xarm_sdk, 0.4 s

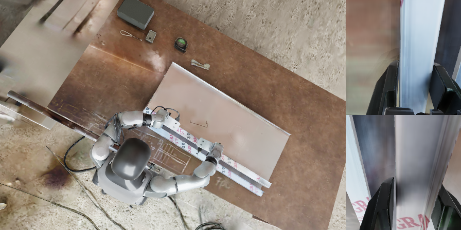R 317 -330 55, 12 -10 -99, 99 -1 12, 30. L 324 -27 48, 11 -13 -99, -99 3 -11, 29. Camera 3 -3 1363, 28 -4 -96, 48 -86 17
right.set_servo_cartesian([317.0, -329.7, 54.9, 173.2, 5.8, 88.8])
right.set_gripper_position(309)
left.set_servo_cartesian([324.4, -27.0, 47.8, -173.6, -7.4, -92.5])
left.set_gripper_position(304)

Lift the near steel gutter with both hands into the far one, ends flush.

right.set_servo_cartesian([315.2, -330.8, 51.9, 173.4, 6.3, 88.3])
right.set_gripper_position(0)
left.set_servo_cartesian([324.0, -29.2, 45.9, -173.6, -7.9, -93.2])
left.set_gripper_position(0)
